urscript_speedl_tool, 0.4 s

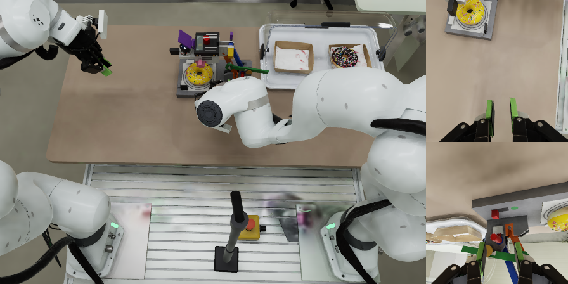R 73 947 641, 24 68 70, -95 0 33, 44. L -322 819 618, 42 91 -2, 16 -10 -98, 26. Camera 1051, 0 91 42, 100 0 0

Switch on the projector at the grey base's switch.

speedl(in_tool([0.007, -0.001, 0.039, -0.01, 0.00, 0.00]), a=5) # right
rq_move(127) # right
speedl(in_tool([0.000, 0.000, 0.000, 0.00, 0.00, 0.00]), a=5) # left
rq_move(179) # left
